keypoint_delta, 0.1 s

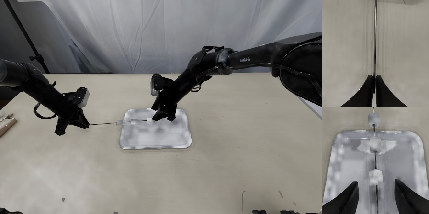R -20 370 350, -61 79 -6, -9 0 100, 44. L -280 409 327, 35 94 3, 9 -1 -100, 1. Camera 459, 0 70 71, 100 1 0

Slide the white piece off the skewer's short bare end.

R493514501502501504502501494 L499498500498499505499499496
